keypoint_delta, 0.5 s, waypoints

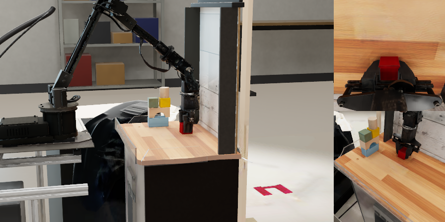R 53 338 1426, 0 100 0, -26 0 97, 28. Camera 357, 0 20 98, 100 1 0

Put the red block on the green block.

R425351565487501528503501474
